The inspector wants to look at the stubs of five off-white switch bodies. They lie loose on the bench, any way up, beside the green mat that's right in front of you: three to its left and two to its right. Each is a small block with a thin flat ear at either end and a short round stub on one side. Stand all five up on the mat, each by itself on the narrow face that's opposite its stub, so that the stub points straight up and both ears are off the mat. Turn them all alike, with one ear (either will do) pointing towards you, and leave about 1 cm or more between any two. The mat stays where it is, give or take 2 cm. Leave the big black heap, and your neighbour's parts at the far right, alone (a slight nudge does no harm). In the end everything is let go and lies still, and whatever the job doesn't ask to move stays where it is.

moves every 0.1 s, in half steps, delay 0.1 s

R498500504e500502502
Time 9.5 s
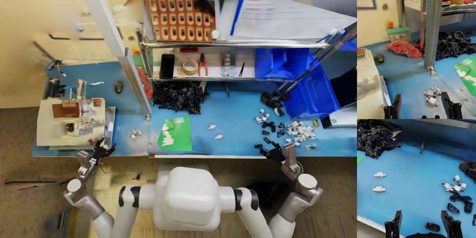C571 R618745302472558576594499535070e601738186 L402747311541527587591497458071e425746189

R494500513502500504500e503506506
R487500528507500507500e506512513
R479500543509500511500e507520521
R472500554510500515500e512524529
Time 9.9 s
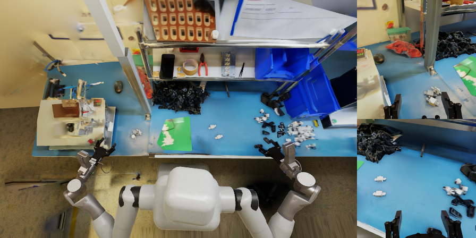C571 R616745307470554579594502534070e602740189 L402747311541527587591497458071e425746189

R464500565510500519500e512528535
R454500572511500521500e515532542
R445500577511500523500e516534548
R437500580507498523500e517532554
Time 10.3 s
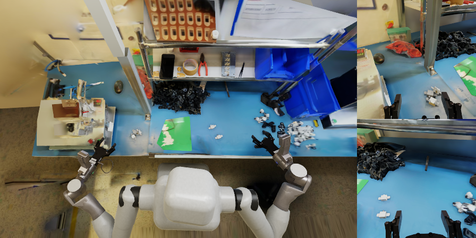C571 R607745321464543583593514533070e605745197 L402747311541527587591497458071e425746189

R429502581505498522500e520532562
R421502582502496520500e520530566
R409508578498494520500e521526572
R404512572494492517500e523520574
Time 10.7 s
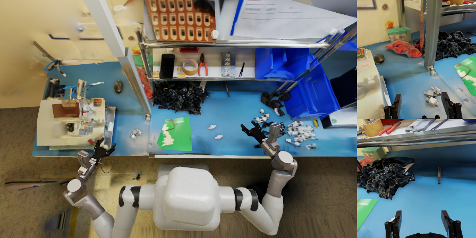C571 R592747338457536583590528534070e608751209 L402747311541527587591497458071e425746189

R399516563489490511500e524516578
R398520555487490506500e522510578
R396526543486490502500e521504576
R399536530483490496500e519498574
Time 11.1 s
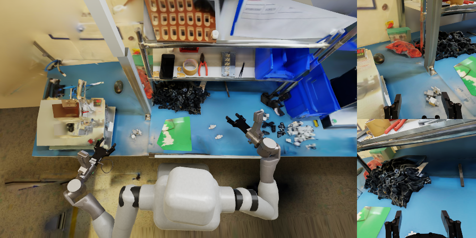C571 R572752349451542576586537535070e613753224 L402747311541527587591497458071e425746189

R408544519481488490500e519494574
R418546508480488484500e521488572
R434550500481490480500e520482568
R445552493483490476500e518478562
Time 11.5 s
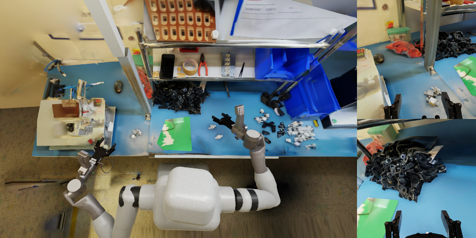C571 R555763351451557565587534536070e616751238 L402747311541527587591497458071e425746189

R462556488482490472500e517476558
R476554485484490472500e516474552
R492550483486492469500e515474544
R504546481488494469500e513474541
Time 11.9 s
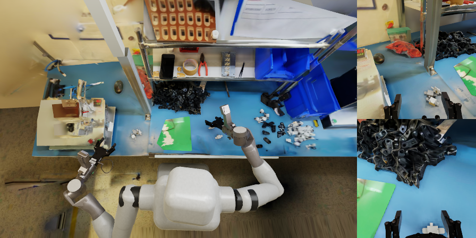C571 R550775347461574554591520538070e620747248 L402747311541527587591497458071e425746189

R510540485491496473500e512474533
R516536486491496475500e512476529
R519528488493496477500e509480523
R519520492496498480500e506484517
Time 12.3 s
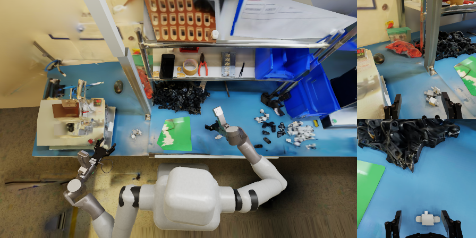C571 R552783344474584548592506539070e622743253 L402747311541527587591497458071e425746189

R515514492496498486500e505488511
R510508497497498492500e503492508
R506504501e502496504
hold
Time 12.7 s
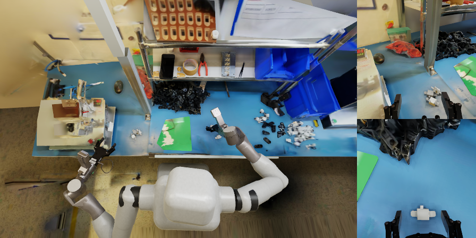C571 R554785343479586546592501540070e622741256 L402747311541527587591497458071e425746189

hold
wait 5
R498504500e502496502
R494518499498500500500e507484511
R496534498494500499500e512470519
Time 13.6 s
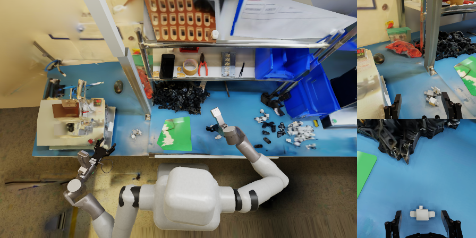C571 R554787343479586546592501540070e623739257 L402747311541527587591497458071e425746189

R506542499494500497500e515462522
R512538503496502497500e514462518
R514526502e509474511
R508510503e505488505
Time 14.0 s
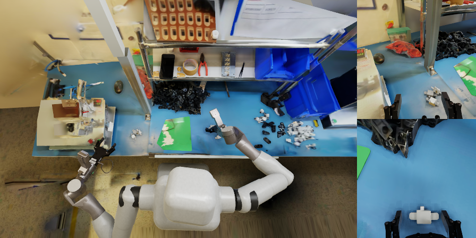C571 R555794342481588543592501539070e626733259 L402747311541527587591497458071e425746189

hold
hold
hold
hold
R500498500498500500460
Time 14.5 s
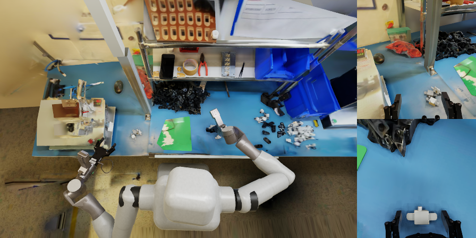C571 R555794343481588543592501539070e626732260 L402747311541527587591497458071e425746189

R500500500498500500460
R498498502500500500460
R498498500500500500460
R498500498500500500460
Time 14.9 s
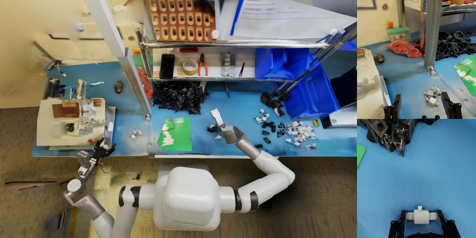C571 R556795343481589542592501539053e626732260 L402747311541527587591497458071e425746189

R498500498500500500460
R498494498
R498490498
R498488502502484500490
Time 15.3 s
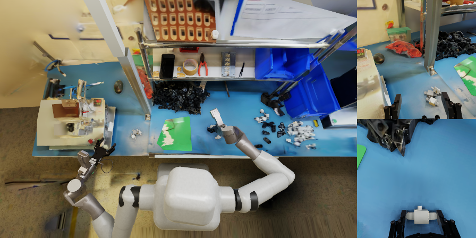C571 R555794342481589542592501539053e627731260 L402747311541527587591497458071e425746189

R498488502502468500490
R508496501500466500490e520454502
R512500503502468498490e519452504
R515498504503468496490
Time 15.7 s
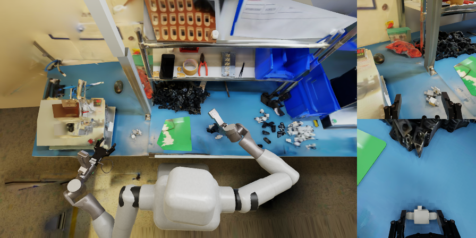C571 R554793342470588537579502561053e629726261 L402747311541527587591497458071e425746189

R508498503502466500490
R508500503500466500490
R511502505502468498490
R509500505502468498490
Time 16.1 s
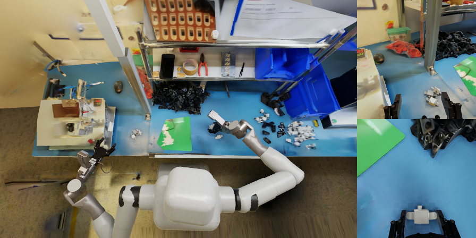C571 R554792342461587528560501580053e630720262 L402747311541527587591497458071e425746189

R508500503500466500490
R507498505502466500490
R504500503502466500490
R502500504502466500490
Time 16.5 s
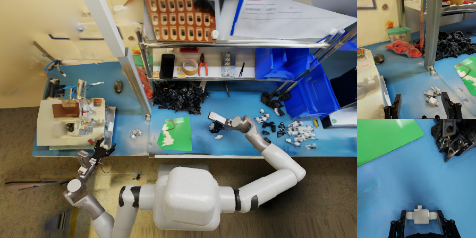C571 R554792341454587517536501593053e629718265 L402747311541527587591497458071e425746189

R504502503500466500490
R502504504500466500490
R503506506502466500490
R502506504502466502490
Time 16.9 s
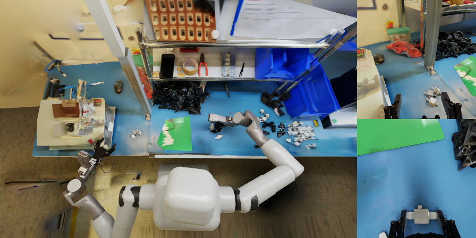C571 R554793341451587505510500600053e627717270 L402747311541527587591497458071e425746189

R502506502500466500490
R502506504500482500490
R501504506
R502504502
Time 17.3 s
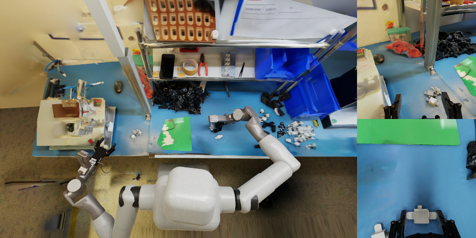C571 R554793342450586498495499600053e625717274 L402747311541527587591497458071e425746189

Re500490504
Re500490504
R504500502
hold
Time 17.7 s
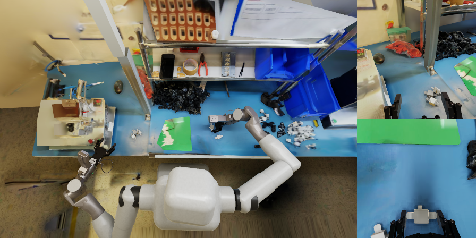C571 R554794342450586498495500600053e625717274 L402747311541527587591497458071e425746189

hold
hold
R502500500500500500518
R502500500500500500518
R500500500500500500515
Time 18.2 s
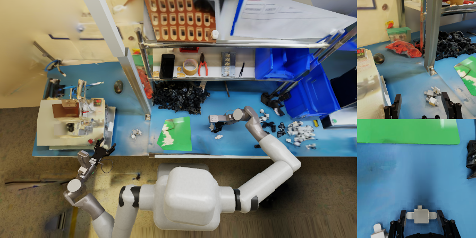C571 R554794341450586498495500600066e625716274 L402747311541527587591497458071e425746189

hold
hold
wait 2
R500500500500500486500
R502500500501500472500
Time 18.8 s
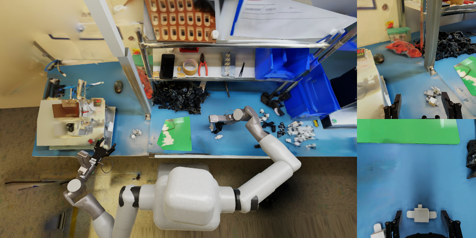C571 R556795342454589498497500600069e625716275 L402747311541527587591497458071e425746189

R492494497502496468500
R492496499502496468500
R492498499502496468500
R492498499502498468500e471468544
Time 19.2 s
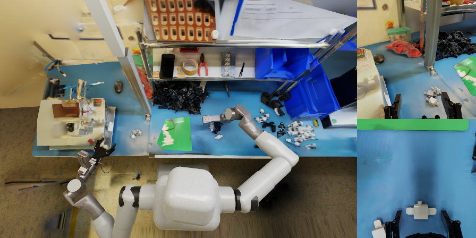C571 R556795342477597499496500600069e621712281 L402747311541527587591497458071e425746189

R492498497502498468500e465462547
R496498500502496466500
R496496500502496468500
R496496500502496468500
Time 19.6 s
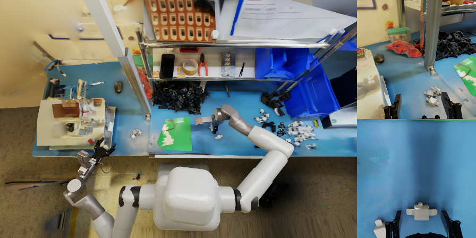C571 R557795342505600500496500600069e611705292 L402747311541527587591497458071e425746189

R498498500502498468500e442452549
R496500500502498466500e432446551
R505496505504498463500
R500498504502498466500
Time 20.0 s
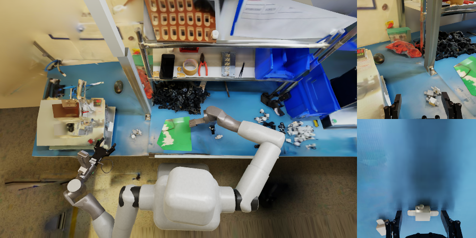C571 R557795341526597501496500600069e602699299 L402747311541527587591497458071e425746189

R498500502502498480500
R496500502501498494500e479482509
Re492486503
R500498504
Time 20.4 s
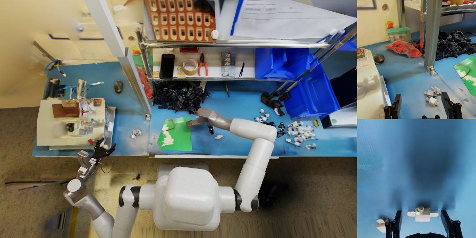C571 R557795341534594501496500600069e595696303 L402747311541527587591497458071e425746189

hold
hold
hold
hold
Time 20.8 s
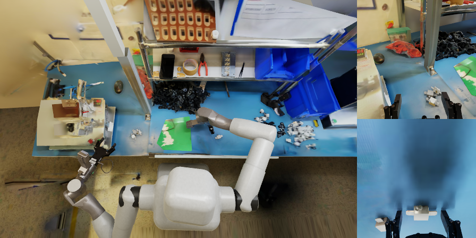C571 R557795342534594501495500600069e594696303 L402747311541527587591497458071e425746189

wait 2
R500500500500500500460
R500500500500500500460
R500500500500500500460
R500500500500500500460
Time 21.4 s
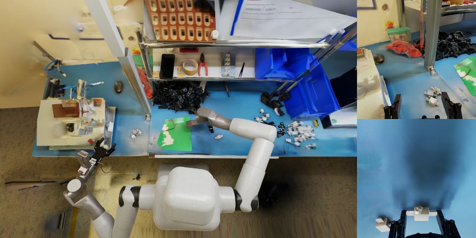C571 R557795342534594502495500600053e594696303 L402747311541527587591497458071e425746189

R500500500500500500460
R500500500500500500460
R500488500
R500476500
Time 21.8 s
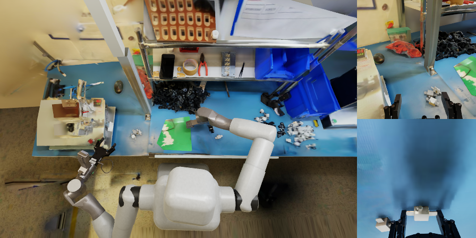C571 R557794342534594501496500600053e594695303 L402747311541527587591497458071e425746189

R500476500
R502488500e494472499
R504498498e494478501
R504496503
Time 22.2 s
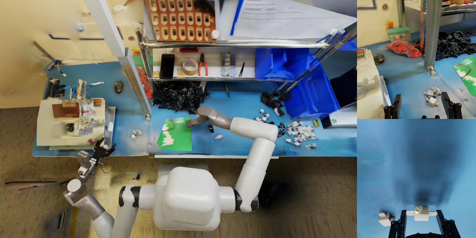C571 R557792342534594501496500600053e594692303 L402747311541527587591497458071e425746189

hold
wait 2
R486500488495498511490e515504494
R451494464484494534490e548518480
R419472447479490561490e582534460
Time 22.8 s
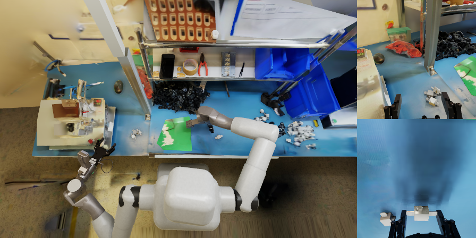C571 R552791338524597497492505600053e599693300 L402747311541527587591497458071e425746189

R413444448483490573490e598542442
R433426464490492566490e587538439
R463442480497494543490e557526455
R489474493500498516490e524512479
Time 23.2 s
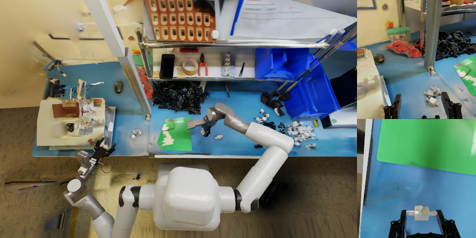C571 R538779331481598489482507598053e612698292 L402747311541527587591497458071e425746189

R498494496
hold
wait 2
R494504501498500504490e502506500
R479512496497496510490e500522500
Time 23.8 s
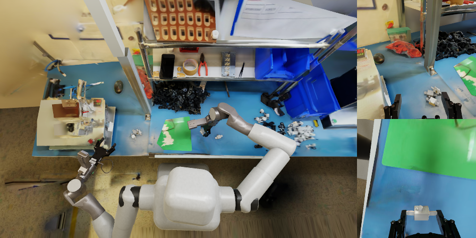C571 R537778330479597488481508598053e614701290 L402747311541527587591497458071e425746189

R459522491496494521490e500540500
R438532485493492529490e500560496
R427536479490494537490e497576492
R416538476491496545490e496586484
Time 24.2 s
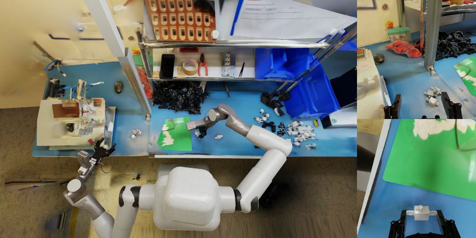C571 R525783327461591483473506596053e614711289 L402747311541527587591497458071e425746189

R414536474490498550490e497594474
R422532475488504550490e496598464
R429528478490510552490e494596454
R442524483490514552490e495592444
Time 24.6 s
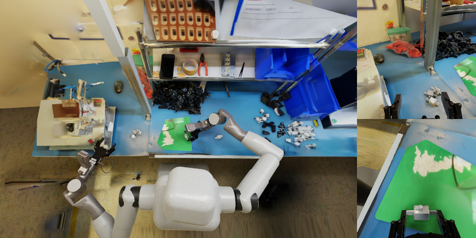C571 R508788324431569480473500596053e613729283 L402747311541527587591497458071e425746189

R461522491490520548490e495584438
R475522497491524541490e496572436
R490522497492522535490e497558440
R500520500493520527490e495546446
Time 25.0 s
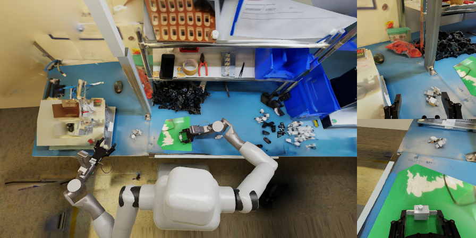C571 R501791323410543489487498599053e612743272 L402747311541527587591497458071e425746189

R504516502494516519490e497532458
R502510502495510513490e497518474
R502506502497506504490e499508490
hold
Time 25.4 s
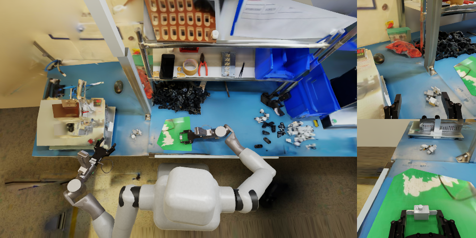C571 R502793323406534495495500600053e612748265 L402747311541527587591497458071e425746189

hold
hold
hold
R500500502500500500518
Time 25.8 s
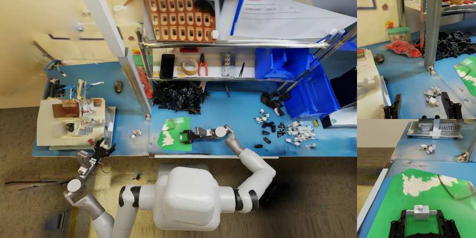C571 R502793323406534495495500600053e612748265 L402747311541527587591497458071e425746189

R500498500500500500518
R500486500500500500515
R500474500
R500468502
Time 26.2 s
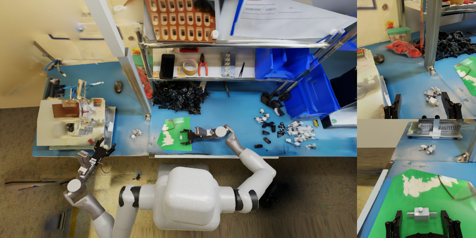C571 R502791323406534495495501600069e613748265 L402747311541527587591497458071e425746189

R500468502
R500470502
R500482500
R500492500
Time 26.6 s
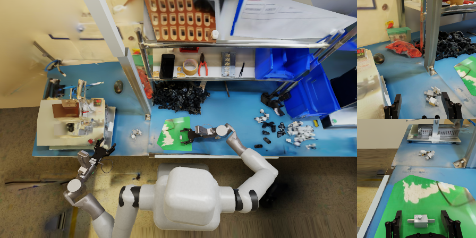C571 R502786323406534495495500600069e614746265 L402747311541527587591497458071e425746189

hold
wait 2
R498496504e500498502
R493486511500504502500e503492508
R489474522498510502500e508482515
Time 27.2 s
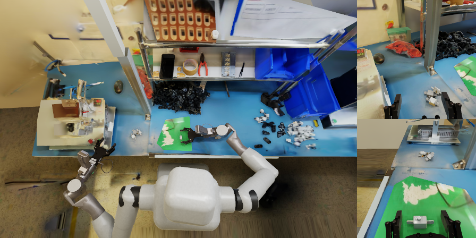C571 R502784325406533497497500600069e615745266 L402747311541527587591497458071e425746189

R487466528496512500500e513472521
R488458534496516500500e515462526
R491456539494520499500e519452528
R499460540491524495500e521444528
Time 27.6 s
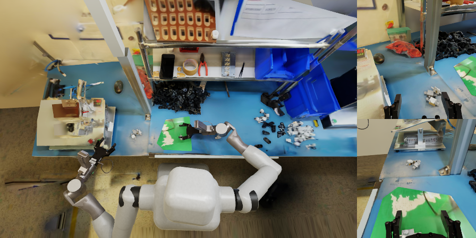C571 R499775334406533511513507599069e618736271 L402747311541527587591497458071e425746189

R510466545489528491500e523436525
R523478544486532488500e523430523
R539492542484534484500e524426517
R554506534481536478500e523424509
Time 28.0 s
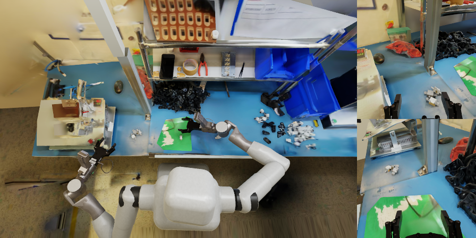C571 R505772343415544529540517590069e623723274 L402747311541527587591497458071e425746189

R574518529481540474500e524424501
R591524517480542470500e523426493
R605530505478542466500e522428485
R614530490478538466500e522434479
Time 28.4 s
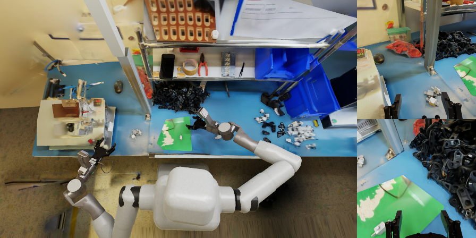C571 R522778346436564542567519572069e627711273 L402747311541527587591497458071e425746189

R618530478478536466500e519440474
R618530463478536468500e518448470
R611524452478532470500e516454468
R600520446479526472500e514462468
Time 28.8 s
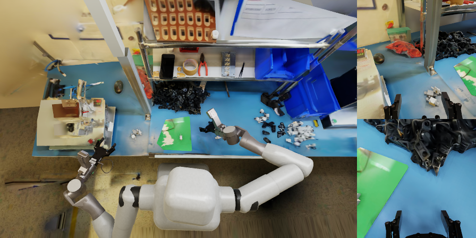C571 R547786339465584542587512549069e630700268 L402747311541527587591497458071e425746189

R586512445481522476500e513470470
R570508447483518480500e511478473
R555504455488512483500e507484477
R538502465491508489500e506488483
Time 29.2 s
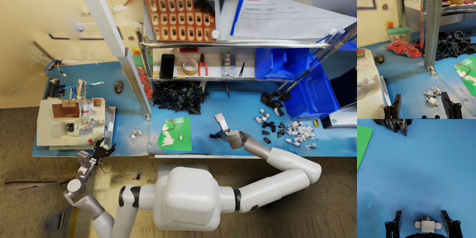C571 R563788327485593533594502535069e632695263 L402747311541527587591497458071e425746189

R522500479493504495500e503492490
R509500493e502496496
hold
hold
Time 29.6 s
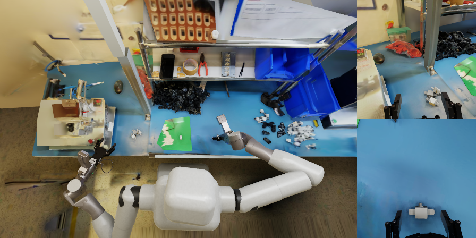C571 R565788325487594532594501534069e632694263 L402747311541527587591497458071e425746189

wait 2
R506518499489502495500e489498527
R506544499470502487500e468500572
R498546504468500488500e462506583
R493524507485500494500e477506545
